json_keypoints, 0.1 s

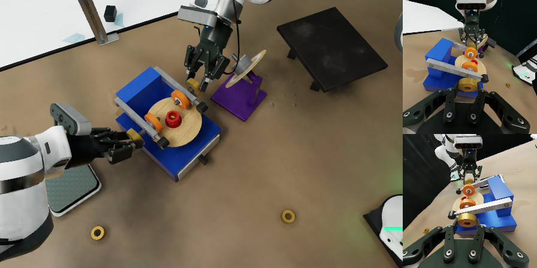R 545 -167 164, -51 65 -57, 86 35 -38, 52. L 464 39 163, 8 -82 -57, -86 -35 38, 53. Camera 136 4 788, 39 -18 -90, -42 -91 0
{"right": {"points": [606.6, -244.8, 232.3, 514.4, -179.7, 177.8, 576.5, -154.6, 150.7]}, "left": {"points": [454.3, 136.7, 231.4, 432.5, 26.0, 176.8, 494.6, 51.2, 149.0]}}

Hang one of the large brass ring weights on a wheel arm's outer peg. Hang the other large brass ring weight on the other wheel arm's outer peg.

{"right": {"points": [604.2, -239.3, 233.3, 529.7, -167.0, 171.1, 557.5, -156.0, 159.0]}, "left": {"points": [457.0, 130.2, 230.4, 452.3, 26.4, 168.1, 480.0, 37.7, 155.7]}}
